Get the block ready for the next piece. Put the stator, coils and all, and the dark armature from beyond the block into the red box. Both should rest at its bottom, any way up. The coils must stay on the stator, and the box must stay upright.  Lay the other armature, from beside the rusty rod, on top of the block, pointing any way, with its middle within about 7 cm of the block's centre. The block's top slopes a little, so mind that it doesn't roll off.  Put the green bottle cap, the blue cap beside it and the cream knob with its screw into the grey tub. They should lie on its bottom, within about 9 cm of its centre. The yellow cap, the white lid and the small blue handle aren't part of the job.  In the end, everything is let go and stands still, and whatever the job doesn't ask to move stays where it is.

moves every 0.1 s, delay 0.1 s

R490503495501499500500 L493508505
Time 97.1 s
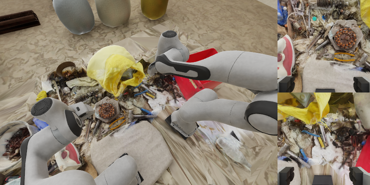C564 R537663370499600500580501560078e606579277 L419663282498600501580501560078e490579190

R480507489501498501500 L487517509
R468511482502497501495 L479528514499501500496
R460516477502497502495 L473537518
R456521474502497502500 L469543519498502499495
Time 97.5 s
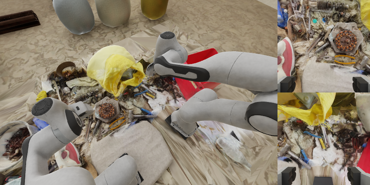C564 R531663368498600503577500564071e606578278 L415667285497600503579501561071e487577194

R455524473502498502500 L466545521497503498500
R456525474501498502496 L464544521497504498500
R456525474501498502500 L463542522497504499500
R456524475500498502500 L463541522497504499496
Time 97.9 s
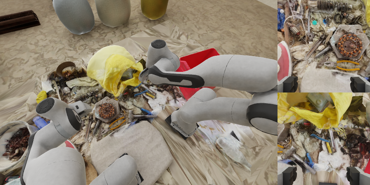C564 R518668360496600507574498567064e604577281 L408678290498600503580500560071e476573207

R456524475500498502500 L464541522497504500500
R456524474500498502500 L464541521497504500495
R455523475500498502500 L464542521497504500500
R454522475500498502495 L464542521497504500500
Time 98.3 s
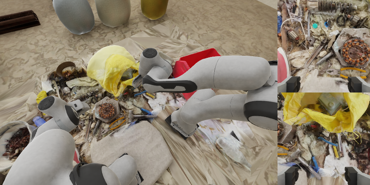C564 R507673353493599510571498570066e599575285 L399688296498600502581500559064e465572221

R453521475500498502495 L464543521497504500500
R452520475500498502495 L464543521497504500496
R451521475500498501500 L464543521498504500500
R451521475500498501500 L464543521498504500495
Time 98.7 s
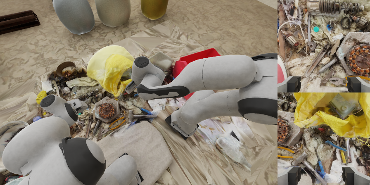C564 R495677346491599512568497573058e592573289 L390699302498600501582501558057e454576233

R451521476500498501500 L465543521498504500500
R452522477501498501495 L465543522499504499500
R452522478502497501495 L465544522499503499500
R452522478502497501500 L466544523499503499495
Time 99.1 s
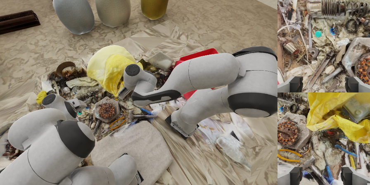C564 R482681339488598515566497575051e583573295 L382709307497600500583502556057e445582244

R452522478501497501500 L466544523500503499495
R452523479501497501496 L468545524500503499500
R452524481501497501500 L469546524500503499500
R453527482501497502495 L471547524500503499500
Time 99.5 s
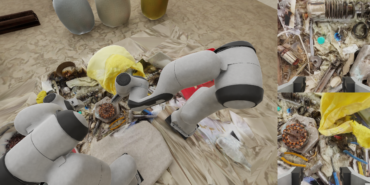C564 R470685332486597518562494578044e573573301 L373720313497600498584503554049e436590254

R453529483501497502500 L473548524501503499500
R454532484500497502500 L476550524501503499500
R454534484 L478551523501503499500
R454537485499498501500 L480552523501502498500
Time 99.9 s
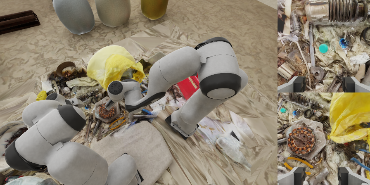C564 R458692328484596521559493580045e561576310 L366732318497600498585504553049e428600261

R455539484500497502500 L482553523501502498500
R456542486500497502500 L485546520501502499500
R458542488500497502500 L488538517
R468533492 L492526512
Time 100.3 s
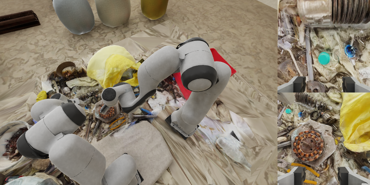C564 R447701324481596522556492583045e550582318 L363744323497600497585504552049e423610267

R470530493500499501500 L495515508
R473527494501499501500 L497508506
R474525494502499502500 L498505505
R479522495 L499505504
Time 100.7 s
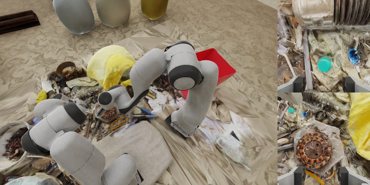C564 R441707322480595522554492584045e541588321 L361746324497600497585504552049e422614268

R481520495 L500506503
R484518496501500501500 L500506502
R485516497 L500506502
R486516497 L499504501
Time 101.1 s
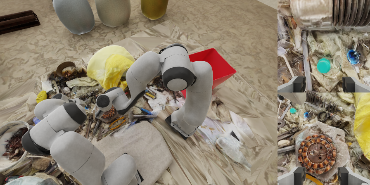C564 R437711321479595522553492584045e537591322 L362747325498600498586503551049e422614269

R487515498501500501500 L499502501
R487515498
R488515498
R489514498501500501500
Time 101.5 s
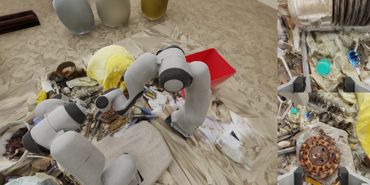C564 R435713320479595522553492585045e535593322 L361748325498600498586503551049e421615269

R492512498
R493510498
R495508499
R495507499
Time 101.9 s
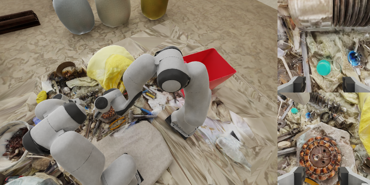C564 R434714320478595523552492585045e534594323 L361748325498600498586503551049e421615269

R495507499
R495507499
R496507499
R497505499
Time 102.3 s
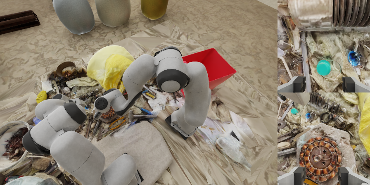C564 R433715320478595523553491585045e533595323 L361748325498600498586503551049e421615269

R498503500
hold
hold
hold
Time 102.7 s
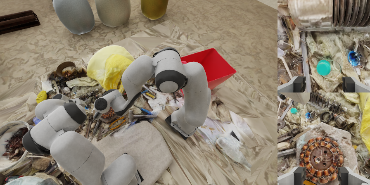C564 R432716320478595523553491584045e532596323 L361748325498600498586503551049e421615269

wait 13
R499509501 L501508498506495501500
R496519503 L501516497511490503500
R494529504 L500522496513488504500
R491536503 L500526495511489503500
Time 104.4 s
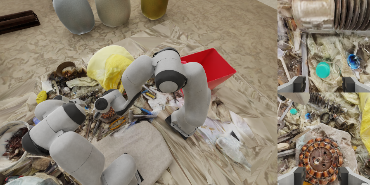C564 R433718321477594524553491585045e531597323 L361749325495600507582500557049e420616268

R488536502500500500500 L499525498508491502500
R486533502 L498524502505494501500
R485528502 L498522505503496501500
R486523502 L498520507
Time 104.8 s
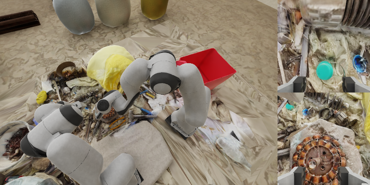C564 R432726322478594524552491585045e527601324 L361754323493599512579498562049e417618267

R486519502 L497519508
R488516501 L496517508
R489513501 L494517509
R490512500 L493518510
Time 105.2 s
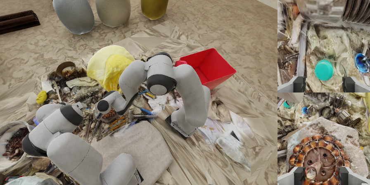C564 R431730323478594524552491585045e525604324 L362757322492599513579498562049e417620267

R491511500 L493520510
R491510500 L493521510
R491509499 L494518510
R492508499 L494516510
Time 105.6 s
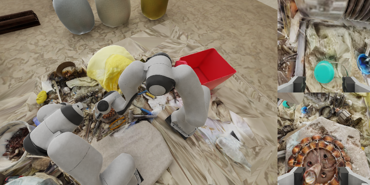C564 R430731323478594524552491585045e524605324 L362759323492599513579498562049e416621268

R492508499 L494513510
R492508499 L494511509
R493507499 L494510509
R495506499 L494511509
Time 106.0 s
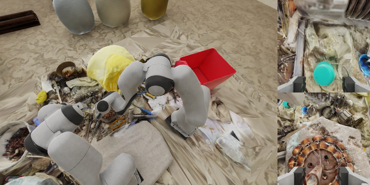C564 R429732323478594524552491585045e523606324 L362760323492599513579498562049e416623268

R497503500 L495510508
L496508506
R500498501 L498505503
R501497501 L499501501
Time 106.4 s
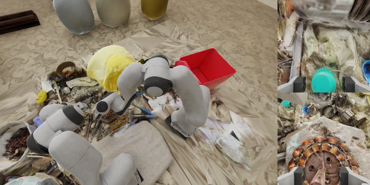C564 R428733323478594524553491585045e522608324 L360763325492599514577498563049e415625269

R502498500
R502498500 L501497499
R502498500 L501497499
R502498500 L501497499
R502498500 L501497499
R502498500 L501497499
R502498500 L501497499
R502498500 L501497499
R502498500 L501497499
R502498500 L501497499
R502498500 L502498498
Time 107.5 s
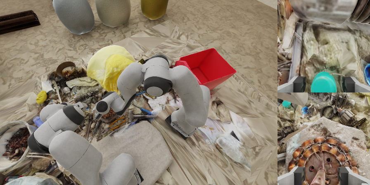C564 R428733323477594524553491585045e522608324 L360763326492599514577498563049e415626269

R502499500 L502499498
R503499500 L503499498
R503500500 L503500498
R503500500 L503500498
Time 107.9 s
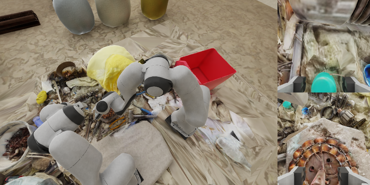C564 R428733323477594524553491585045e522608324 L360762326492599514577498563049e415626269

R502500500 L502499498
R501500500500500500460 L501499498499500499460
R500500501500500500460 L500499499499500500460
R500500501500500500472 L500499499499500500465
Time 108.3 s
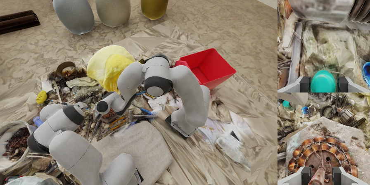C564 R428733322477594524552491585022e522607324 L361762325492599514577498563032e415626269

R501500503500501500485 L500500499499500500471
R501501503500501500485 L499501499499500500471
R501501503500501500485 L499501499499500500471
R501500503
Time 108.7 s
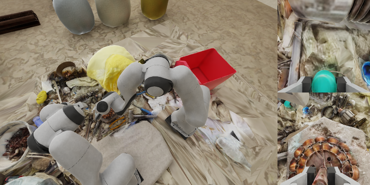C564 R428733322477594524552491585016e522607324 L361762325492599513577498563030e415625269

R501500503
R501500503
R501500503
R501500503
R501500503
R501500503
R501500503
R500490502 L499490501
R500480501 L499480500
R503466500 L494462497
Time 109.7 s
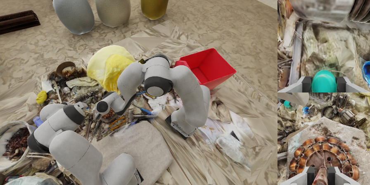C564 R428733322477594524552491585015e523606324 L360761325492599513577498563030e416623269

R505452499 L491447492
R513436497 L481440480500496499490
R517420494500498501490 L473437470500492499490
R511425493501496502490 L479456473500493499490
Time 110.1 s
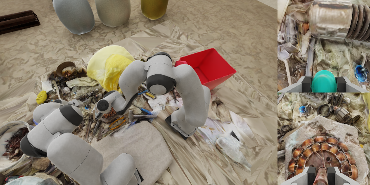C564 R433727323480595523555492583015e527601324 L354745324491599512575499566030e418615265

R517417493502495503490 L474463468500491499490
R523412493502496502490 L470467467501490499490
R517427494501496502490 L478478475501492499490
R524423499502496502490 L471473473501491499490
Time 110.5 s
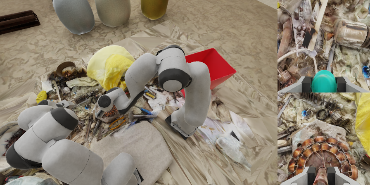C564 R440711322479595522554493584015e538590321 L344733314489599510569500572030e419607259

R530421503502496503490 L466468471501490499490
R522433503502496503490 L474475479501492499490
R528431508503495504490 L467470478502491499490
R532430512503495504490 L462467476502490499490
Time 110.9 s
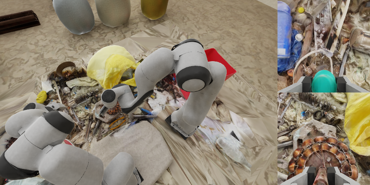C564 R449700324480596521554493584015e550582317 L336725307489599508563501578030e419603254

R531433514502495505490 L460468476502490499490
R529436515503495506490 L460469476502490500490
R518445510504495506490 L470479484503493500490
R517448510504495507490 L473483486503493499490
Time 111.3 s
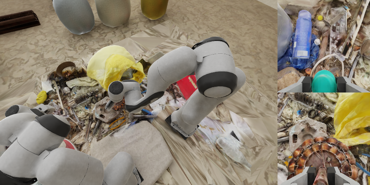C564 R462689330481596520553493584015e565575308 L323714297487599506554502584030e418601250

R516449512503495507490 L472485485503492499490
R518448516502494507490 L469484482503491499490
R521445520503494507490 L465484478503491499490
R522443520503494507490 L464485476503491499490
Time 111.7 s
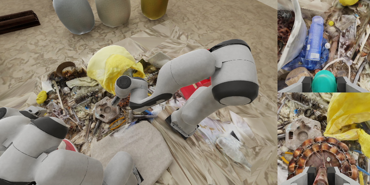C564 R472684335481596519553494585015e576573300 L316708290486599505547502588030e417600247

R522443518503495507490 L463488475503491499490
R523443515503495506490 L463492475504492499490
R523443514502494506490 L462496475504492500490
R522443513502494506490 L461500475504493500490
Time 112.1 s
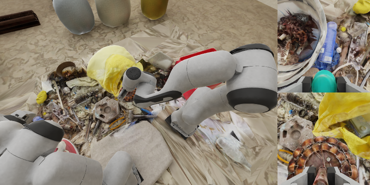C564 R483677343481596520553493585015e588572295 L306701280486599503539502592030e415601244

R522443514502494507490 L460505474503493500490
R522443515502494507490 L459508474503493499490
R522443515502494507490 L459510474503493499490
R522444515502494507490 L458511473504492500490
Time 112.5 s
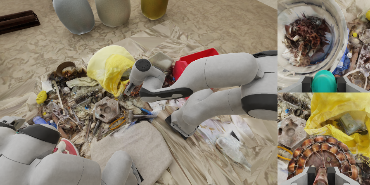C564 R494671350481596520552493585015e599574290 L297700269486599502532503595030e411603241

R523445515501493507490 L458511473504492500490
R523446515501493508490 L459511472504492500490
R524447517502493508490 L461511475504493500490
R525448518502494508490 L464511479504494500490
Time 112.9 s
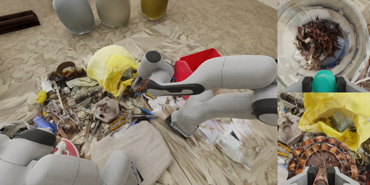C564 R506665355480596518551495586015e609578285 L288700258485599500524503597030e406609239

R526449519503494507490 L466511482504495500490
R528451522503494507490 L474511491504497501490
R530452524504494507490 L481511498504498501490
R531453525505494506490 L487511504504499500490
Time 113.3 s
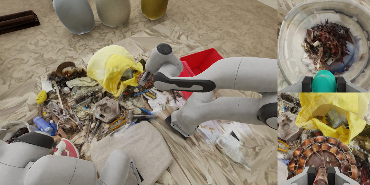C564 R515662360478596515551498586015e617581281 L282700252485599499520503598030e403613237

R532454526506494506490 L491510506504500500490
R534455527506494505490 L491509506504500500490
R534456527507495505490 L492509505504500500490
R536458527507495505490 L493509504503501500490
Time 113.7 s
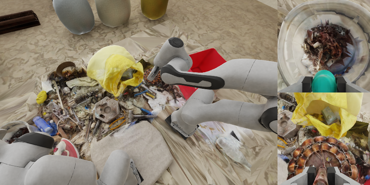C564 R529659366477596513550500587015e623586276 L281701253485599501518502598030e401615237

R537460528507495505490 L494507501
R537461528507495505490 L496504500
R538462528507495505490 L498500499
R539462529507495504490 L500498499
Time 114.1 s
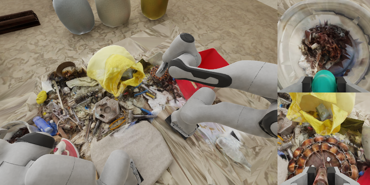C564 R542658372475596513549501587015e626590272 L279703254485599502518501598030e400617237

R539462529507495504490 L502497500
R540462530507495504490 L502498501
R541461531507496503490 L503499501
R541459532507496503490 L503499501
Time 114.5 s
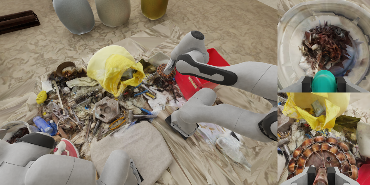C564 R554660377474596512548502588015e627592269 L279703254485599502519501598030e400618237

R542458534507496503490 L503499500
R544457535507496502490 L503499500
R544458536507496502490 L502498499
R546459537507496501490 L502498499
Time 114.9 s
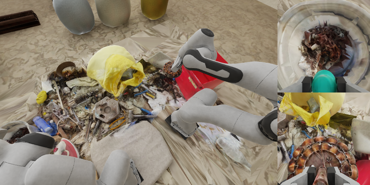C564 R567659382472595511547503588015e627593267 L279703254485599503519500598030e400618237

R546460538507496501490 L502498499
R547461538507496500490 L502499500
R548463540506496500490 L503499500
R549464541506497499490 L502500500
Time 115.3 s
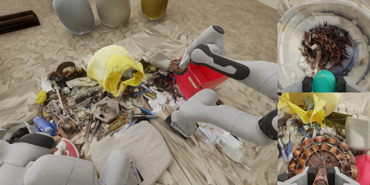C564 R579658387469594512546503589015e628594267 L279702254485599503519500598030e400618236

R549465542505497498490 L502500499
R550465542505497498490 L502500499
R551465542505496497490 L502500499
R551465542505496497490
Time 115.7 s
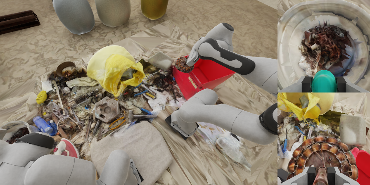C564 R592658393468594512545504589015e628592270 L279702254485599503519500598030e400617236

R551465543505496497490
R550464543505496498490
R548464543505496498490
R547464544505496497490
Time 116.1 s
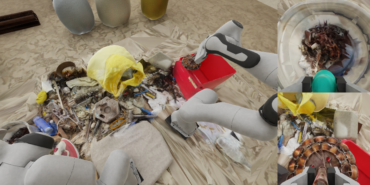C564 R607659399467594512545504589015e628590275 L279702253485599503519500598030e400617236

R546463544504496497490
R543463542504495497490
R534463538504495497490
R528462535505496497490
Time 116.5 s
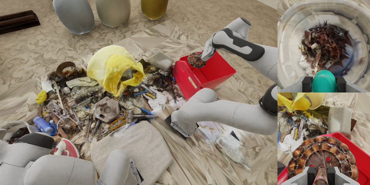C564 R619659405467594511544505589015e630588281 L279702254485599503519500598030e400617236

R524462533505496497490
R521462531505496498490
R519462529505496498490
R517461528505496498490
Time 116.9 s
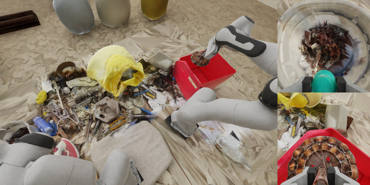C564 R625660408468594511544505590015e630587285 L279702254485599503519500598030e400617236

R515461527505496498490
R513460526505496498490
R513461526505496498490
R513461526505496498490
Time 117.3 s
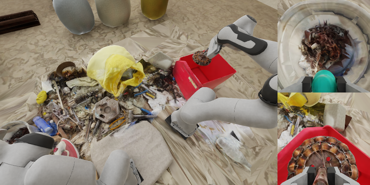C564 R628660409468594511544505590015e631587287 L279702254485599503519500598030e400617236

R512461526505496498490
R509461525505496498490
R506460523505497498490
R504460522505497498490
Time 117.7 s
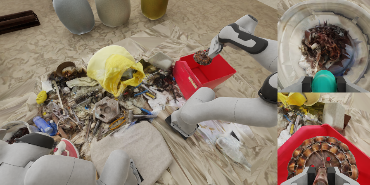C564 R630660410468594511544505590015e631587288 L279702254485599503519500598030e400617236

R503460522505497499490
R503460522505497499490
R504462521505498499490
R506467518505499498490
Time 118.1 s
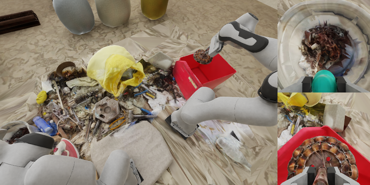C564 R629656413467594510540504591015e630586290 L279702254485599503519500598030e400617236

R510475513504501498490
R512485507503502499490
R511493502
R508499498
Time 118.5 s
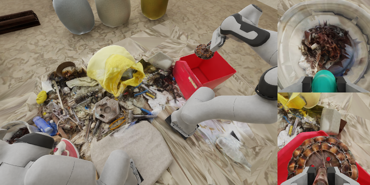C564 R630649417470594513540500592015e628585292 L279702254485599503519500598030e400617236

R505503496
R503503496
R501503497
R498502498
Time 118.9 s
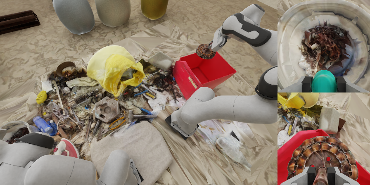C564 R632650416470594514541500591015e628585291 L279702254485599503519500598030e400617236

R496501499
R496501499
R496501499
R497500500
